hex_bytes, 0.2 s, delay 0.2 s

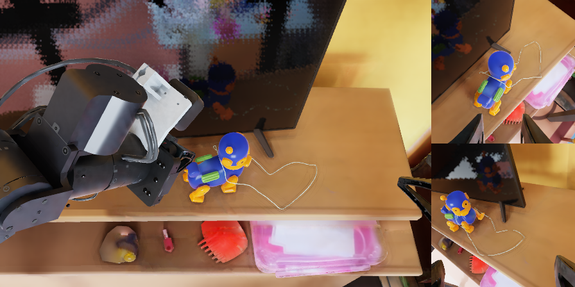R 311 505 241, -66 41 63, 75 32 58, 85. L -29 471 250, 54 69 49, 72 -8 -68, 30. Camera 721, 4 87 48, 100 -4 0

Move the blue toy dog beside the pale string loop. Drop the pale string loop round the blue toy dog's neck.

8008008008008008002298017FA802800800800B1C
